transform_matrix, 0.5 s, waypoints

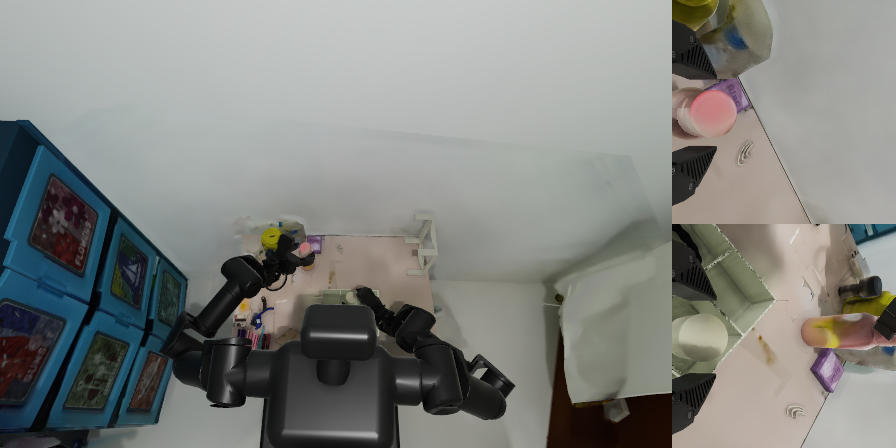R 328 -66 83, 49 49 -72, 71 -70 0, 70. L 487 121 162, 61 -35 -71, -50 -87 0, 64. Camera -82 7 1464, 47 0 -88, 3 -100 2
right matrix: 0.503 0.712 0.489 0.328 0.515 -0.702 0.493 -0.066 0.694 0.004 -0.720 0.083; gripper: 0.070
left matrix: 0.614 -0.498 0.612 0.487 -0.355 -0.867 -0.349 0.121 0.705 -0.003 -0.709 0.162; gripper: 0.064

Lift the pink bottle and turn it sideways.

right matrix: 0.504 0.712 0.489 0.328 0.515 -0.702 0.492 -0.066 0.694 0.004 -0.720 0.083; gripper: 0.071
left matrix: 0.612 -0.504 0.610 0.492 -0.359 -0.864 -0.354 0.117 0.705 -0.002 -0.709 0.156; gripper: 0.011
